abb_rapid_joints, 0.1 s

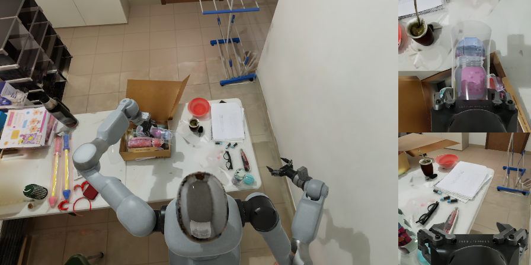R joints -109 63 84 114 14 -27 -66, 297 -448 194, 72 33 -61, 42 -91 -1, 102. L joints -22 -42 76 -68 -23 -3 72, 561 249 178, -3 -32 -95, -94 33 -9, 64. Camera -85 7 1404, 45 -3 -89, -8 -100 -1
T_ROB_R: MoveAbsJ [-109.4,63.1,84.4,114.1,14.1,-27.1,-66.5], vmax, fine, tool0;
T_ROB_R: g_MoveTo 101.8;
T_ROB_L: MoveAbsJ [-22.4,-41.9,75.9,-67.6,-22.6,-3.3,71.6], vmax, fine, tool0;
T_ROB_L: g_MoveTo 64.1;

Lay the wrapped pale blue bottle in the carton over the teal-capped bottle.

T_ROB_L: MoveAbsJ [-20.8,-43.4,76.1,-57.6,-23.9,-1.3,72.8], vmax, fine, tool0;
T_ROB_L: g_MoveTo 23.5;
